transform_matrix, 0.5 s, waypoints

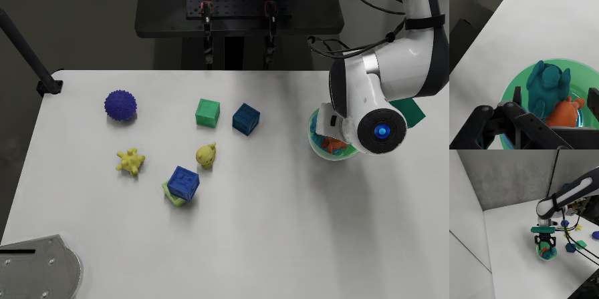R 511 245 107, -55 23 -80, 74 57 -35, 73. Camera 956 -73 836, -46 1 -89, 2 100 0
matrix: -0.381 0.743 -0.550 0.511 0.789 0.572 0.226 0.245 0.482 -0.348 -0.804 0.107; gripper: 0.073

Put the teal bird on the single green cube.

matrix: -0.409 0.732 -0.545 0.489 0.781 0.590 0.206 0.248 0.472 -0.342 -0.813 0.074
